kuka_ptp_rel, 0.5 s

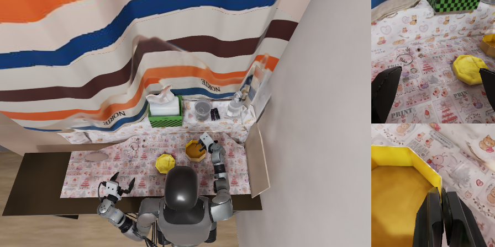R joints -50 -11 -1 19 -21 44 52, 394 -88 47, 56 47 -68, 67 -74 3, 2. L joints 10 17 80 -40 -22 50 -84, 153 291 180, 92 -32 -24, -32 -95 5, 82. Camera -96 -8 1186, 48 1 -88, 2 -100 -1

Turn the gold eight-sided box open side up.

R: PTP_REL {A1 -0.29, A2 0.09, A3 -0.47, A4 0.87, A5 0.31, A6 -0.07, A7 -0.14}
R: GRIP(0.0)
